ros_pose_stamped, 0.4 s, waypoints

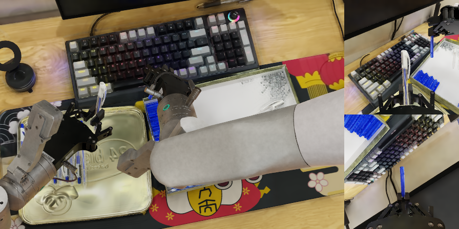R 498 -23 182, 75 1 -67, 39 81 44, 5. L 456 111 132, 68 -65 -34, -67 -74 6, 8. Camera 108 18 1075, 33 -4 -94, -13 -99 0
right_pose: {position: {x: 0.4975, y: -0.0234, z: 0.1821}, orientation: {x: 0.280, y: 0.869, z: 0.130, w: 0.388}}
right_gripper: {position: 0.0046}
left_pose: {position: {x: 0.4565, y: 0.1106, z: 0.1317}, orientation: {x: 0.771, y: -0.279, z: 0.524, w: 0.229}}
left_gripper: {position: 0.0082}

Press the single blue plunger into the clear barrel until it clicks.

right_pose: {position: {x: 0.5081, y: 0.0341, z: 0.2471}, orientation: {x: 0.097, y: 0.830, z: 0.187, w: 0.516}}
right_gripper: {position: 0.0000}
left_pose: {position: {x: 0.4564, y: 0.1105, z: 0.1317}, orientation: {x: 0.771, y: -0.280, z: 0.524, w: 0.230}}
left_gripper: {position: 0.0000}
